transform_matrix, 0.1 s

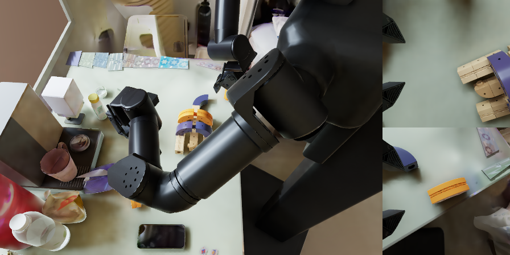R 250 -145 108, 21 -20 -96, -98 2 -22, 61. L 345 258 118, -26 1 -97, -97 -4 26, 61. Camera -10 539 986, 28 -45 -85, -85 -53 0
right matrix: -0.065 -0.975 0.212 0.250 -0.979 0.021 -0.203 -0.145 0.194 -0.221 -0.956 0.108; gripper: 0.061
left matrix: 0.036 -0.966 -0.256 0.345 -0.999 -0.040 0.007 0.258 -0.017 0.256 -0.967 0.118; gripper: 0.061

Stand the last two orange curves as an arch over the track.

right matrix: 0.175 -0.971 0.163 0.254 -0.926 -0.219 -0.308 -0.187 0.335 -0.097 -0.937 0.092
left matrix: 0.338 -0.915 -0.218 0.341 -0.929 -0.362 0.077 0.311 -0.149 0.177 -0.973 0.106; gripper: 0.062
